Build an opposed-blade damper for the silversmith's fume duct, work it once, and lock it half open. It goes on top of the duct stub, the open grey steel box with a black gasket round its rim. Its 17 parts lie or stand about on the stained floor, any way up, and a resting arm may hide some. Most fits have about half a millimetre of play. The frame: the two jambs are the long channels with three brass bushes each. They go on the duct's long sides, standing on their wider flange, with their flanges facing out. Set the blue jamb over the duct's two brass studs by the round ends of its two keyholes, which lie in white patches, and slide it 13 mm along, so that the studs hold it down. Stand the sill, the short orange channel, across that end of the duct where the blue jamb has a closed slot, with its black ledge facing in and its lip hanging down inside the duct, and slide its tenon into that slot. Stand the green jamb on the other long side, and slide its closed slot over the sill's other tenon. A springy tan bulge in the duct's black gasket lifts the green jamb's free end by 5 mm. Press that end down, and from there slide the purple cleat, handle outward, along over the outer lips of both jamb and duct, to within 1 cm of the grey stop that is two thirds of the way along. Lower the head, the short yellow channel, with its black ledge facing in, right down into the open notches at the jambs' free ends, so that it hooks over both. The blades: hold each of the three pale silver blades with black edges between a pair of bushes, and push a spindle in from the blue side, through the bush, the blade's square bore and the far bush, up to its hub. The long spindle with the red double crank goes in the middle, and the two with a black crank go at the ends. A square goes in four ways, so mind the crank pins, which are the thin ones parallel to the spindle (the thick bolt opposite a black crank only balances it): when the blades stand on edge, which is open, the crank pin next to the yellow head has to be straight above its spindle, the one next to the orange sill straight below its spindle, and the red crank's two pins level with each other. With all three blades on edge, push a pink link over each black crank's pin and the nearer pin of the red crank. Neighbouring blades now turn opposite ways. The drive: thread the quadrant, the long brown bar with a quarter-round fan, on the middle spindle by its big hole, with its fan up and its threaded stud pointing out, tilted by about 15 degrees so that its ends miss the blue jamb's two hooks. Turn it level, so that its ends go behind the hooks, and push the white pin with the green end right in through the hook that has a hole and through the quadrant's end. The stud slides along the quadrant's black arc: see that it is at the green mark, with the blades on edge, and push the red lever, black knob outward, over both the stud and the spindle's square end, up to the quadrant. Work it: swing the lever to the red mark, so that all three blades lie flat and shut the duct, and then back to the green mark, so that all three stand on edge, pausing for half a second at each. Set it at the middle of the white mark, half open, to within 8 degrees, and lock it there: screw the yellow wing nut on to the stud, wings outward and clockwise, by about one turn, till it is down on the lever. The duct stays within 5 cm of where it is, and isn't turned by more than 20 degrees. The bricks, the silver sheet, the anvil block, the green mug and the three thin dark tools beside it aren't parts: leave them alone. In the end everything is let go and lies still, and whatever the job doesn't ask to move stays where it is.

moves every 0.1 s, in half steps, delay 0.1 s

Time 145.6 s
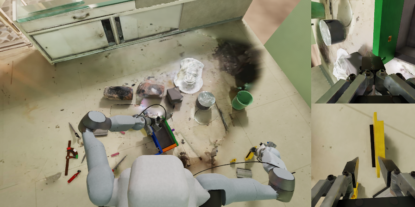C565 R705847302516597518572501430035e648707244 L531833365567568531438574473000e424714320

R515506491500500498500
R513504493
R512506493
R511506491
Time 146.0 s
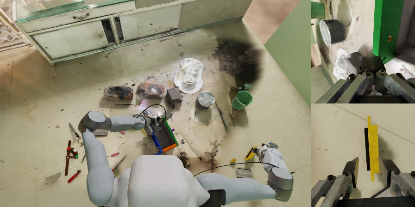C565 R708847300517597518572500430035e647709245 L531833365567568531438574473000e424714320

R512506493500498500500
R510504493
R510504493
R510506493
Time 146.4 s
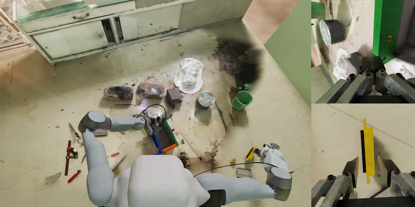C565 R710847300517597519572500431035e647710245 L531833365567568531438574473000e424714320

R508506493
R504504494
R498502496
R496504496
